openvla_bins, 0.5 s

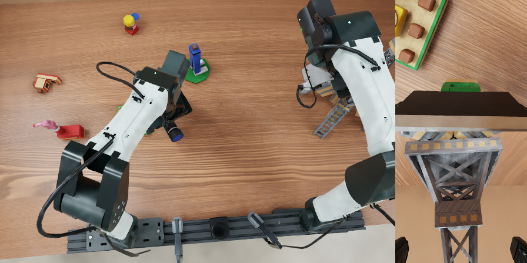R 365 -138 709, 70 5 71, -17 -96 24, 82. L -89 -38 843, -7 20 98, 87 -46 16, 72. Camera 883, -1 -31 -95

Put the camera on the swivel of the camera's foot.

128 128 128 128 128 128 221 103 122 124 129 105 64 151
